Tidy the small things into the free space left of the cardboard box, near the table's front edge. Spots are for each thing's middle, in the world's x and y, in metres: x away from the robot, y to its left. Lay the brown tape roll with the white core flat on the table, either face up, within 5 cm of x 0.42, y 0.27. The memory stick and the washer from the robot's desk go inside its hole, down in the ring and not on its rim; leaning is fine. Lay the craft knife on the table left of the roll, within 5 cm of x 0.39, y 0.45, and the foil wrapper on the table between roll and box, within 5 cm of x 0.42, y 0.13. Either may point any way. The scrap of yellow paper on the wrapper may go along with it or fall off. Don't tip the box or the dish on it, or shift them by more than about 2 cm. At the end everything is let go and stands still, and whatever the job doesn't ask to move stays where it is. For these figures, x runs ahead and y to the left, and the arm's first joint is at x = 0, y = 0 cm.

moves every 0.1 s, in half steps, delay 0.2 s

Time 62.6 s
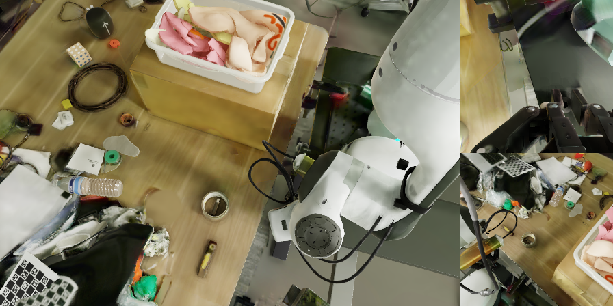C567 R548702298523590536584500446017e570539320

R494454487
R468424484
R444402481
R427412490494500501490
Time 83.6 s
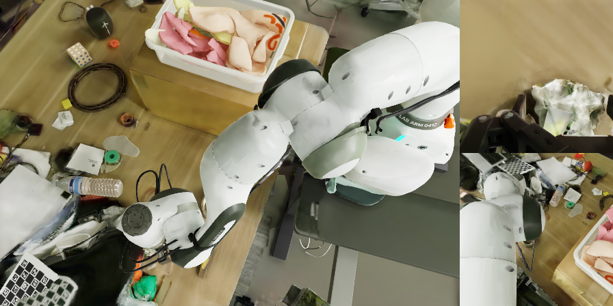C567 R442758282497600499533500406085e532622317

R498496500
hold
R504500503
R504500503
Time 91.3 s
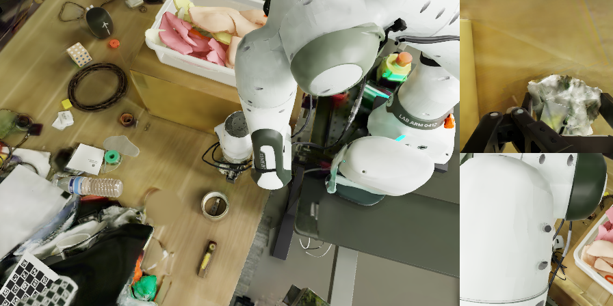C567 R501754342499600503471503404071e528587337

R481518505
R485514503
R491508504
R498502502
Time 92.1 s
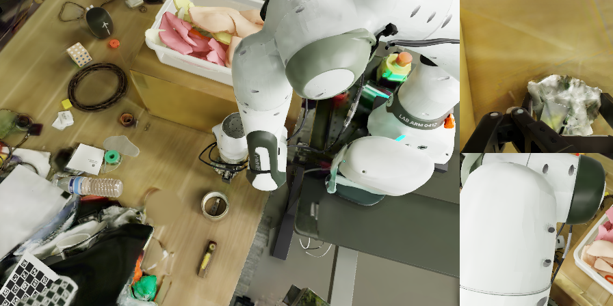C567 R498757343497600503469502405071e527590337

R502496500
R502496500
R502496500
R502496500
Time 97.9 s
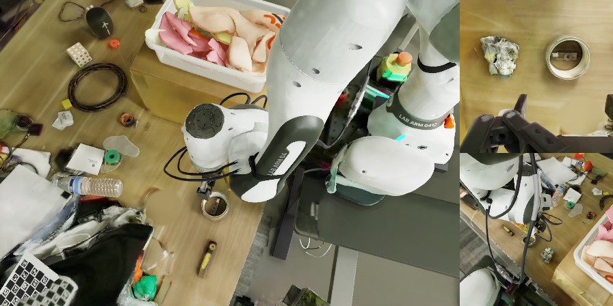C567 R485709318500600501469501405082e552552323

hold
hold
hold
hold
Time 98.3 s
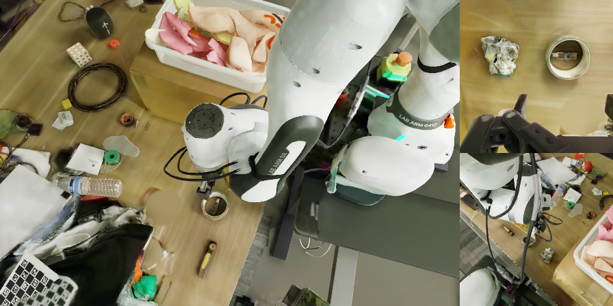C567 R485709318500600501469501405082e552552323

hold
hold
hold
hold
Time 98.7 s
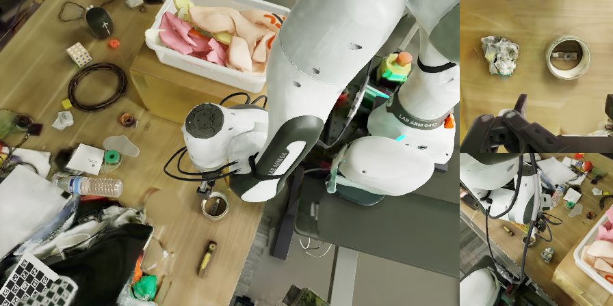C567 R485709318500600501469501405082e552552323

hold
hold
hold
hold
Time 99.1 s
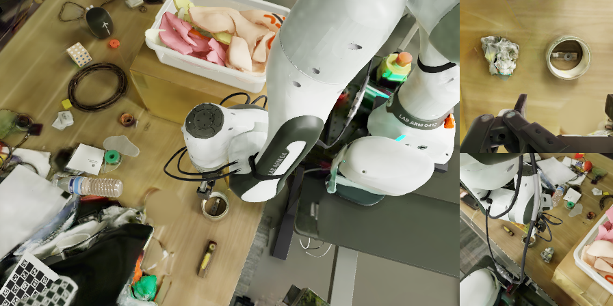C567 R485709318500600501469501405082e552552323

done
